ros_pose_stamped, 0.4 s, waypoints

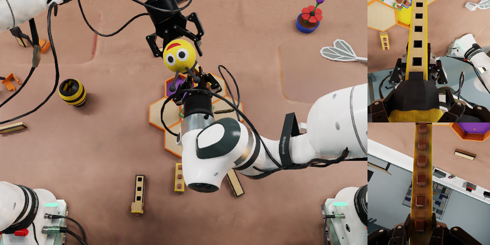R 346 -5 296, 96 3 -28, -14 91 -38, 33. L 338 18 374, -70 -42 -57, 21 -89 40, 76. Camera -89 19 1042, 36 1 -93, 0 -100 -2
right_pose: {position: {x: 0.3459, y: -0.0048, z: 0.2959}, orientation: {x: -0.175, y: 0.779, z: -0.113, w: 0.591}}
right_gripper: {position: 0.0326}
left_pose: {position: {x: 0.3376, y: 0.0179, z: 0.3741}, orientation: {x: 0.886, y: 0.016, z: -0.402, w: 0.230}}
left_gripper: {position: 0.0759}

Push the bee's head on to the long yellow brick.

right_pose: {position: {x: 0.3476, y: -0.0074, z: 0.2916}, orientation: {x: -0.174, y: 0.781, z: -0.115, w: 0.589}}
right_gripper: {position: 0.0000}
left_pose: {position: {x: 0.3396, y: 0.0207, z: 0.3649}, orientation: {x: 0.888, y: 0.008, z: -0.402, w: 0.223}}
